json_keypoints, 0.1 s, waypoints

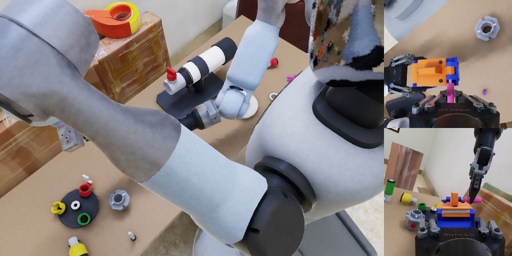R 387 153 606, 38 91 -17, 89 -31 35, 60. L 436 192 639, -8 -40 -91, 46 80 -39, 15. Camera -15 357 1415, 36 -37 -86, -72 -70 0
{"right": {"points": [341.4, 44.2, 625.4, 351.9, 165.7, 591.7, 422.8, 140.9, 619.4]}, "left": {"points": [445.4, 240.3, 748.5, 444.1, 205.9, 632.3, 428.3, 178.3, 645.8]}}

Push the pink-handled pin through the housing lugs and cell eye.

{"right": {"points": [341.7, 43.9, 626.0, 371.1, 158.8, 599.5, 405.6, 146.5, 613.2]}, "left": {"points": [432.5, 244.9, 743.1, 426.0, 205.1, 629.7, 417.0, 189.1, 637.6]}}
